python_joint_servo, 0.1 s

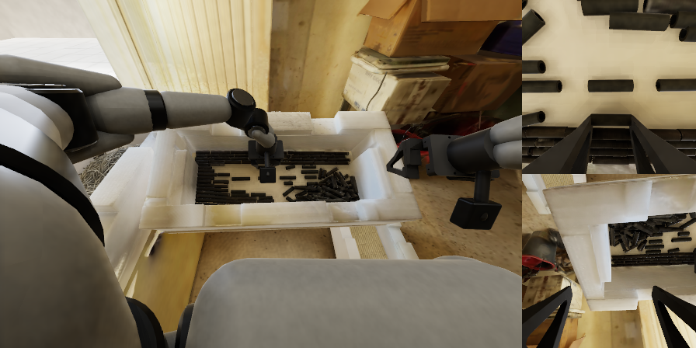R joints 46 77 108 -141 22 -66 -91, 325 -249 136, 56 3 -83, 1 100 5, 89. L joints -72 39 -74 -101 -39 -27 -67, 494 52 -19, 25 4 -97, -5 100 3, 41. Torso joints 320. Base. Camera 62 61 386, 70 0 -72, 1 -100 0
right.servo_j([0.804, 1.345, 1.882, -2.454, 0.380, -1.160, -1.580])
right.gripper.move(0.089)
left.servo_j([-1.262, 0.673, -1.290, -1.755, -0.686, -0.475, -1.162])
left.gripper.move(0.041)
torso.move(0.320)
base.move(0.000, 0.000, 0.000)

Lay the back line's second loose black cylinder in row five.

left.servo_j([-1.271, 0.685, -1.290, -1.785, -0.670, -0.472, -1.162])
left.gripper.move(0.038)
